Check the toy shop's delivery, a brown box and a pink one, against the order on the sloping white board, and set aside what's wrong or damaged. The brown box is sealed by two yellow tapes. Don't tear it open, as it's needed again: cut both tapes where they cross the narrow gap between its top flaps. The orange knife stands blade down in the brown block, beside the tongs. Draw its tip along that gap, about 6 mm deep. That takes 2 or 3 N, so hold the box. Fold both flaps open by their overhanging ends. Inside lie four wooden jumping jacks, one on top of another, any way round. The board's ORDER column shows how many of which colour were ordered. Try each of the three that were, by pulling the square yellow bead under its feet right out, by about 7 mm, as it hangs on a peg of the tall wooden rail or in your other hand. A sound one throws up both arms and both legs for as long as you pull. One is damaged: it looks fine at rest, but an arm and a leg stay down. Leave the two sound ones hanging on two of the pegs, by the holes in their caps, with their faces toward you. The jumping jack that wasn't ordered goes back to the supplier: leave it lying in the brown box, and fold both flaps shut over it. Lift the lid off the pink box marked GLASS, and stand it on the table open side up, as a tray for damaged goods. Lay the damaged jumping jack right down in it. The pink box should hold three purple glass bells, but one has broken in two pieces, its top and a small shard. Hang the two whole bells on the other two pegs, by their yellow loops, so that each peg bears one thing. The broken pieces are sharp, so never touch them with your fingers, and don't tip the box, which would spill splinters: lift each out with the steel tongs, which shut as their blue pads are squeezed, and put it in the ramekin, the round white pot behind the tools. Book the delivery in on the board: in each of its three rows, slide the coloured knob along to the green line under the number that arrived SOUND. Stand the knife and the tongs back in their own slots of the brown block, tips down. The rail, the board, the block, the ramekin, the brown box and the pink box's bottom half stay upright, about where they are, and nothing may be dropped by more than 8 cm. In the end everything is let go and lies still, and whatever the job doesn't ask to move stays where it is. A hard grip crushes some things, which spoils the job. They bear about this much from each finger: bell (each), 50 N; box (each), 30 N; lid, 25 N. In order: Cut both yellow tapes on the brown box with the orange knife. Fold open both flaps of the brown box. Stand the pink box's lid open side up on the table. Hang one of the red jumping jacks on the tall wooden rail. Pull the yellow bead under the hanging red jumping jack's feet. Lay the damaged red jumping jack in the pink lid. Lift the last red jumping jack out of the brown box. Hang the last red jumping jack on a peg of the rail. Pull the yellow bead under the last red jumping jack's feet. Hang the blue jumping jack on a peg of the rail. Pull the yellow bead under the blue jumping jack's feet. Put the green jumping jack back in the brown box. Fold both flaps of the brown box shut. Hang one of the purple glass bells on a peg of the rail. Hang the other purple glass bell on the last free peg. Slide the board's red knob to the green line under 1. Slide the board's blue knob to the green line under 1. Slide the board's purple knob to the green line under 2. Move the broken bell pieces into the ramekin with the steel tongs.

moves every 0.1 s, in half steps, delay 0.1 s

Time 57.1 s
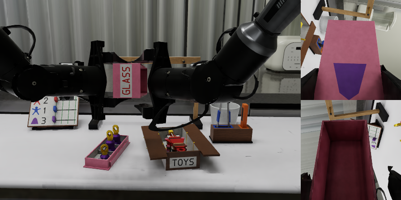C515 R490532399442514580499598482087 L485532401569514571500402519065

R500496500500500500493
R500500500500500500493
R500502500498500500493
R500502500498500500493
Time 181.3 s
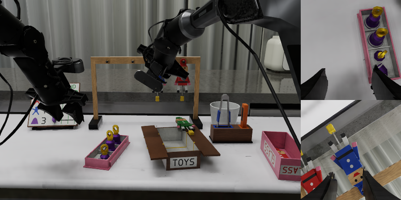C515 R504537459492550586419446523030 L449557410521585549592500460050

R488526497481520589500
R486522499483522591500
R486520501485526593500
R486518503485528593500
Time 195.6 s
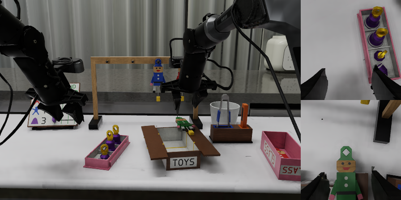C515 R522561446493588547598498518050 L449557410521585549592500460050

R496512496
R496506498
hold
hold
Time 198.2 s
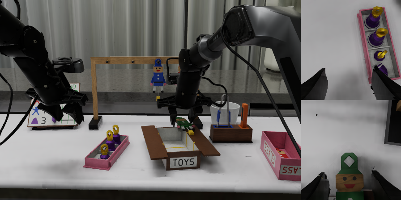C515 R520573450493589545599500516050 L449557410521585549592500460050

R504496502500500498492
R502496502500500498485
R500498500500500498485
R502502496498500498485
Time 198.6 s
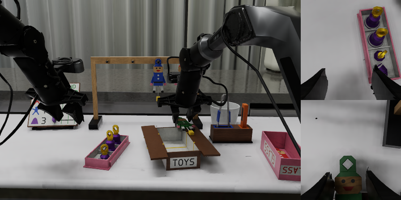C515 R521572451493588546599500516031 L449557410521585549592500460050

R502504496498500498485
R500504496498500500485
R500502496498500500492
R500502496498500500492
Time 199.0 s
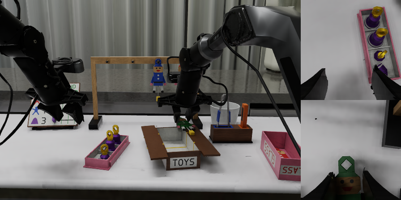C515 R521572451493588546599500516030 L449557410521585549592500460050

R500502496498500500492
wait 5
R496484494
R493468490500498500490
R484464469500500500490
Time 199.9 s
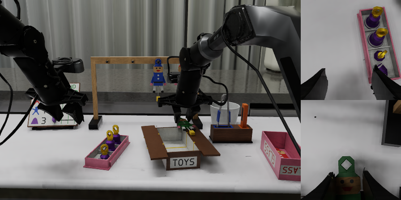C515 R521572450493589544599499516030 L449557410521585549592500460050

R473464453
R467476440502504502490
R465490442
R469496452504504502490
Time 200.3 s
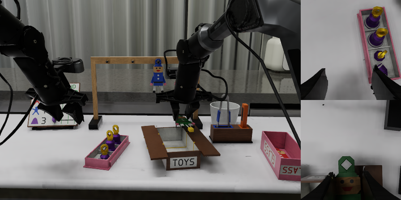C515 R519568441494590542599500514030 L449557410521585549592500460050

R480496473506502502490
R483496481506502502490
R483498483
R485500483504502502490
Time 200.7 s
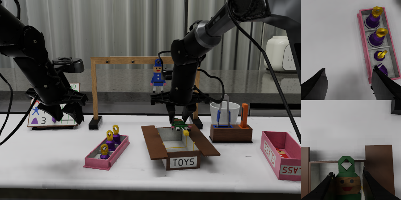C515 R516567434495590542599500512030 L449557410521585549592500460050

R483500485
R485500487
R487500489
R487502489
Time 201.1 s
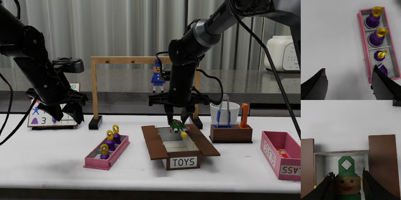C515 R515567431495591542600501510030 L449557410521585549592500460050

R485502491504500500490
R488502495
R490502499
R494502502
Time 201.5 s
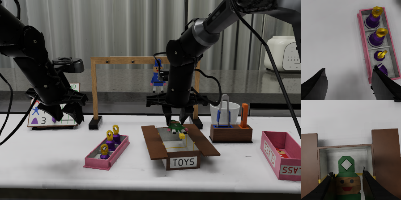C515 R513567429496590543600501509030 L449557410521585549592500460050

R494504502
R494504504
R494504504
R494502504
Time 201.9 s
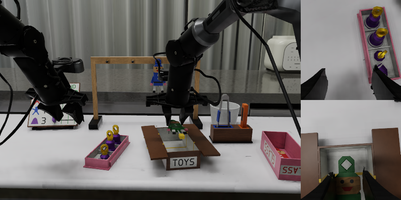C515 R513567429496590543600500509030 L449557410521585549592500460050

R496504502
R498504500
hold
hold
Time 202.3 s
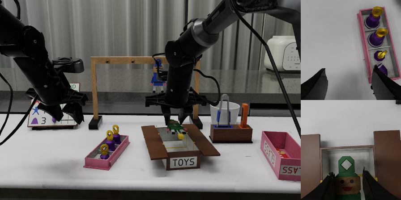C515 R513567429495590544600500510030 L449557410521585549592500460050

hold
R502528502
R504546504
R506550504
R506548502498500498490
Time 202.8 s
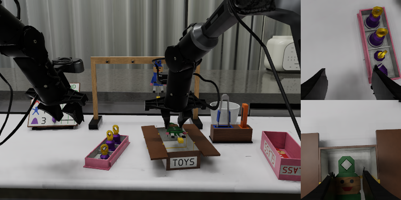C515 R512572429495590544599500510030 L449557410521585549592500460050

R504540504
R504536504
R504532504
R504524502
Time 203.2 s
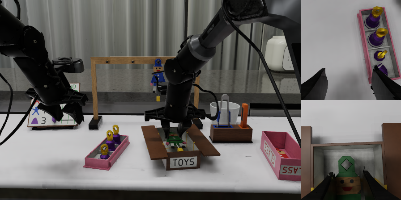C515 R512577429495590544599500511030 L449557410521585549592500460050

R504520502
R506520502
R506522502
R506524500
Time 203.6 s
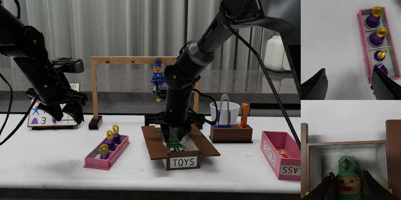C515 R512579430495590544599500511030 L449557410521585549592500460050

R506520500
R506512500
R506506502
R506504502
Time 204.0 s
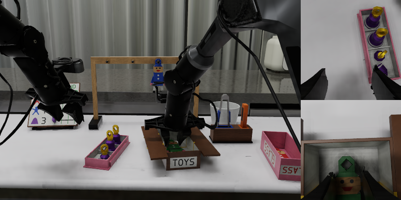C515 R512582429495590544599500511030 L449557410521585549592500460050

R506504500
R506504500
R506504502
R504502502
R504502500
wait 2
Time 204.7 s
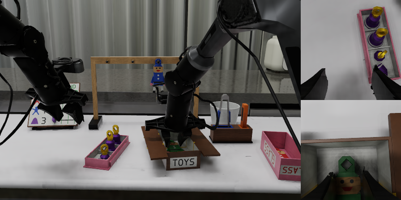C515 R513582429496590544599499511030 L449557410521585549592500460050

hold
R500498500498500500514
R500500500498500500509
R500500500498500500505
hold
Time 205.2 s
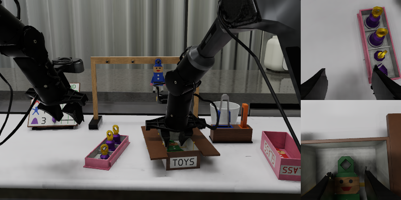C515 R513582430496590544599500510035 L449557410521585549592500460050

hold
hold
R500464498
R498428498500498498500
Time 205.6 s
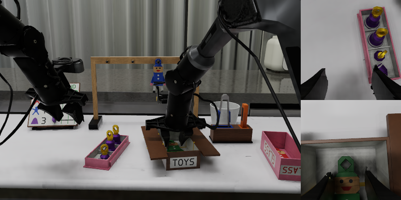C515 R513582430496590543599500510036 L449557410521585549592500460050

R507408486506494500485
R513398475512490503485
R526426455520484505485
R539460436524480505486
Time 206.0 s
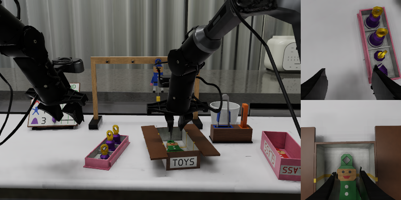C515 R515567426493588546599500515020 L449557410521585549592500460050

R537482440526482505488
R535484442530482506491
R535482444534480508494
R529482450534482508500
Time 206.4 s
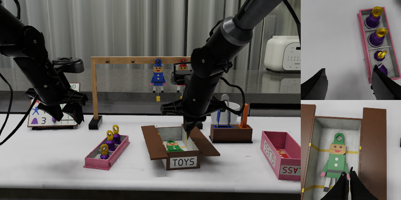C515 R522565414486582556597500524000 L449557410521585549592500460050

R529484448536484508500
R531484444537486510500
R529486448535488510500
R529496446533492510500
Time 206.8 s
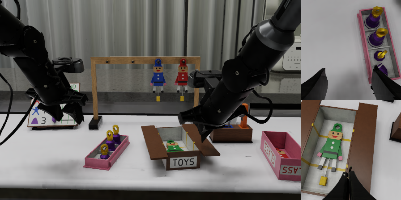C515 R528563405480572566595498531000 L449557410521585549592500460050

R529504442533492508500
R533512436531492508500
R520506461522496507500
R507528478514496507500
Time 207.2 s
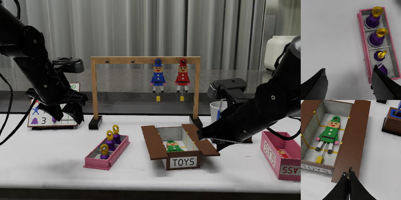C515 R535565393475561575594496534000 L449557410521585549592500460050

R497546488508494508500
R499558488502496508500
R499556488500496508500
R498540492502498508500
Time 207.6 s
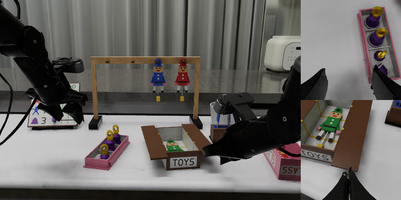C515 R535571391473559576593496537000 L449557410521585549592500460050

R496532498502498508500
R494528500502498506500
R496528500
R494524500
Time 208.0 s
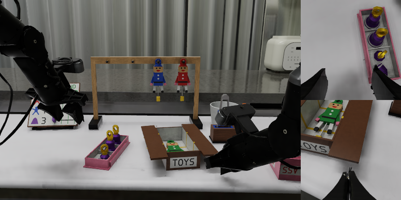C515 R536576391471559575593497538000 L449557410521585549592500460050

R496522500
R498520500502502506500
R498520500502502506500
R498518500502502506500
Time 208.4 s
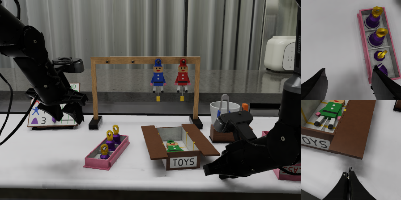C515 R535580391470559575592498539000 L449557410521585549592500460050

R500512500
R500506500504502504500
hold
hold
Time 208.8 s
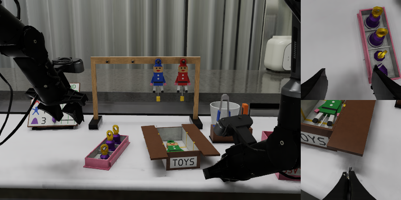C515 R535581391470559575592498539000 L449557410521585549592500460050

R498502498
R498502496
hold
hold
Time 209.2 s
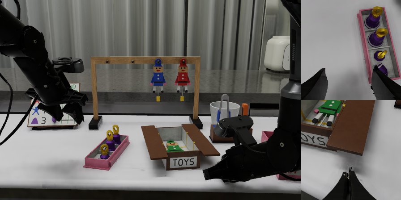C515 R535582391470558575592498539000 L449557410521585549592500460050

hold
hold
hold
hold
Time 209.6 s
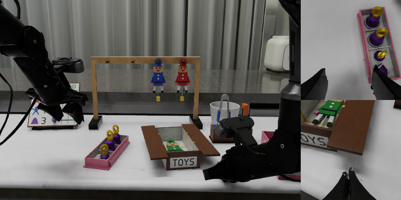C515 R535582391469557576592498538000 L449557410521585549592500460050

R493500520
R488500543498500502500
R487490553
R489482551
R492468531
R495454518
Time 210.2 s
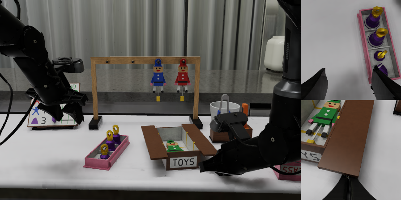C515 R534581397470558576593500537000 L449557410521585549592500460050

R492446508
R488442509
R482444507
R478446507
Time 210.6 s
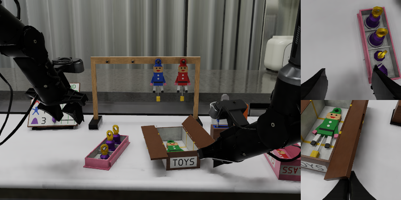C515 R533574398470559575593500537000 L449557410521585549592500460050

R470458506 L527502488505500490492
R466470504 L555502475511502477492
R472478506 L561500473511500473485
R472480506 L570496470512500471485
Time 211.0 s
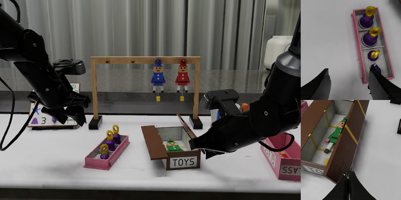C515 R528570397469559575592500539000 L453558408526582550591496460040

R472482506 L576494470514500471485
R470482506 L580496468515500473485
R480482509 L580496468517498475485
R489484511 L580496468517498479488
